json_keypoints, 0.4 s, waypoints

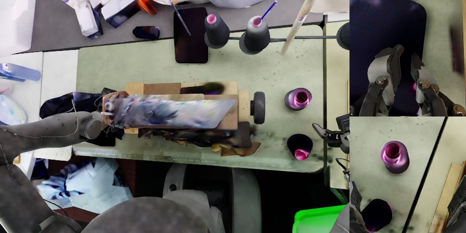R 350 -452 195, 76 30 -58, 36 -93 0, 121. L 375 351 21, 30 -9 -95, -26 -97 1, 9. Camera 305 -196 947, 5 30 -95, 2 -95 -30
{"right": {"points": [258.5, -487.2, 264.9, 324.3, -386.1, 195.7, 375.0, -517.2, 195.2]}, "left": {"points": [339.1, 361.6, 135.1, 371.6, 337.0, 21.3, 379.1, 365.2, 21.1]}}

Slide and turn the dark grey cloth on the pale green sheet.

{"left": {"points": [324.6, 365.6, 134.0, 356.5, 343.4, 20.0, 362.8, 362.4, 19.8]}}
